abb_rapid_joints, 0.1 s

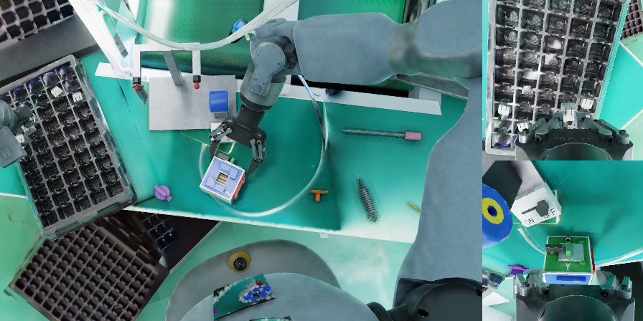R joints -151 -59 79 80 -137 -28 56, 333 -51 64, -50 50 -70, -71 -71 -1, 79. L joints 133 48 -67 -83 22 -26 36, 557 328 80, 20 5 -98, -25 97 0, 17. Camera 154 -17 1129, 17 -6 -98, -33 -94 0
T_ROB_R: MoveAbsJ [-151.2,-58.6,78.8,80.2,-137.1,-27.9,56.1], vmax, fine, tool0;
T_ROB_R: g_MoveTo 78.7;
T_ROB_L: MoveAbsJ [132.8,48.2,-67.2,-82.7,21.6,-25.6,35.9], vmax, fine, tool0;
T_ROB_L: g_MoveTo 16.9;

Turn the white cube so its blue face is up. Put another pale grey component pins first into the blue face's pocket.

T_ROB_R: MoveAbsJ [-151.2,-58.7,78.7,80.1,-137.1,-27.9,56.1], vmax, fine, tool0;
T_ROB_R: g_MoveTo 70.6;
T_ROB_L: g_MoveTo 7.3;
